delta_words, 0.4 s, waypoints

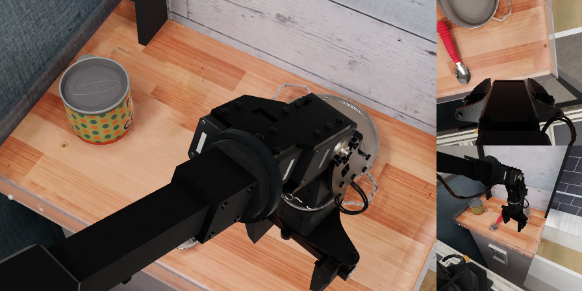R 58 519 232, 0 100 -1, 73 -1 -68, 56. Camera 624, 0 85 53, 100 0 0

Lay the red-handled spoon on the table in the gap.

R left 14 down 10 away 28 ccw 3 close 20
